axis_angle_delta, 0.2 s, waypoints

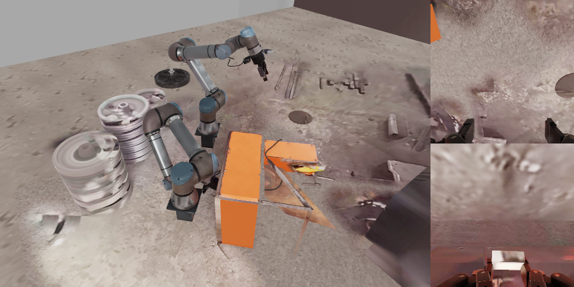R 246 -158 46, 83 -1 -55, 0 100 -1, 38. L 372 375 565, 48 -1 -88, 2 100 0, 87. Camera 323 -1161 1316, -14 74 -65, 98 18 0

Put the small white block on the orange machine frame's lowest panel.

right position: 0.5 -0.3 -0.6; rotation: 0.91 -0.41 0.02 0.1; gripper: 0.0
